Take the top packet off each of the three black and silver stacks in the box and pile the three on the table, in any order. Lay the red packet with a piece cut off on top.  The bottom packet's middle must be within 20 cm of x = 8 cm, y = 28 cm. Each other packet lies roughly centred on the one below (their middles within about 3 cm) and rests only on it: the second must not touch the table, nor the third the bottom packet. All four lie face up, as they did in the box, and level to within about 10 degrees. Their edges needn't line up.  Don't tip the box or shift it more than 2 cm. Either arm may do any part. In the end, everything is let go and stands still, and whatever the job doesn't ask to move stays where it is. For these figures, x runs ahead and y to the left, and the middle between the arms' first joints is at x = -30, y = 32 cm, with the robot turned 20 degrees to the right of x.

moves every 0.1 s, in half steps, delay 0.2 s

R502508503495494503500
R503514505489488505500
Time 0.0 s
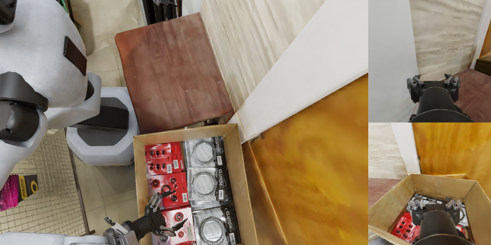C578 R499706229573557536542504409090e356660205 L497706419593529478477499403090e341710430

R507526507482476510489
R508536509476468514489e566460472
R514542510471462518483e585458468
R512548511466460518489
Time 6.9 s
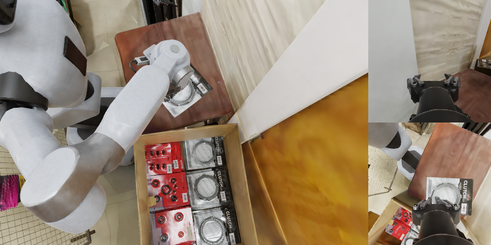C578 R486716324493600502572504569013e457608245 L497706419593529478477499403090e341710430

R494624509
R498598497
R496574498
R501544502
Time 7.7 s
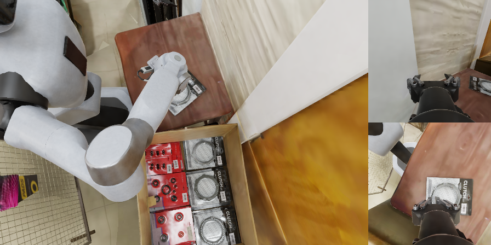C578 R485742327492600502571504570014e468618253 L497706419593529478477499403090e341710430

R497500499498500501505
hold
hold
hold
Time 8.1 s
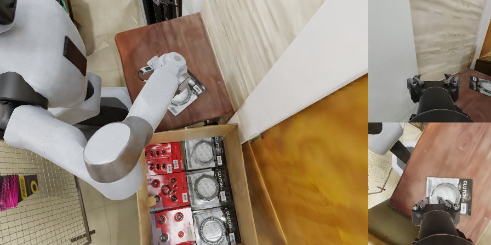C578 R485742327492600502571504571029e467617254 L497706419593529478477499403090e341710430

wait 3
R500480500
R500460500
R511424485504504499500
R516402467506508501500
R532394441507514500500
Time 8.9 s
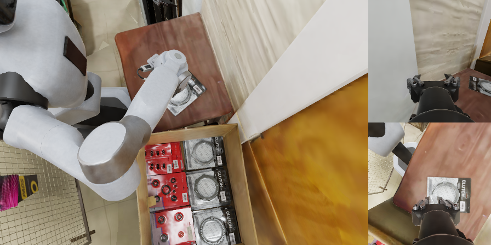C578 R485734325491600502572505570029e464613250 L497706419593529478477499403090e341710430

R539398430508516502500
R549416408509522503500
R555434397512524504500
R556462384512526504500
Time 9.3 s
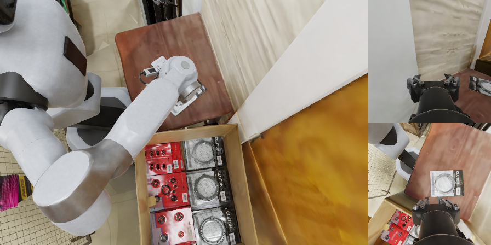C578 R492715311489599508579504562029e452609236 L497706419593529478477499403090e341710430

R560478379512528504500e446510442
R559504377511528505500e461514457
R560520376511530505500
R550562396511526505500
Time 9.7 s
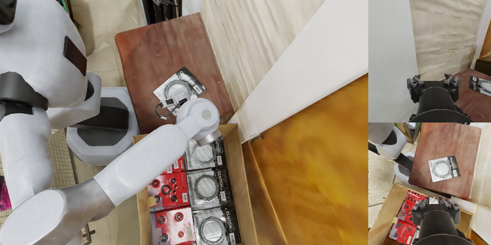C578 R503710287488598518588502547029e442612223 L497706419593529478477499403090e341710430

R542594413508522504500
R521624449505512504500e528542498
R512634475502506503500e537542508
R497640495
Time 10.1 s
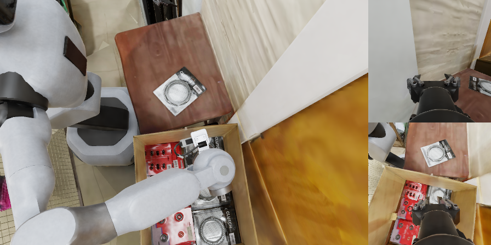C578 R512729270489596526594501533029e443621219 L497706419593529478477499403090e341710430

R496640501
R493634505
R493626505
R494594502
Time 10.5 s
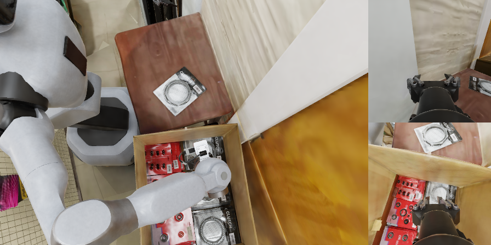C578 R512753271489596527594502533029e450629222 L497706419593529478477499403090e341710430

R496566501
R500532500
R500512500
hold
